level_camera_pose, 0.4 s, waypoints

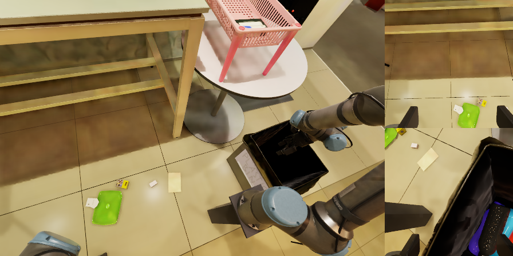R 620 851 366, -46 88 -10, 53 36 76, 87. L -523 341 109, -17 88 45, 94 1 33, 88. Camera 1394, 13 87 47, 99 -15 0
R655713341454588490553536576087 L369585277483588545594501533088

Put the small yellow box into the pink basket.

R641695337460592494544525586088
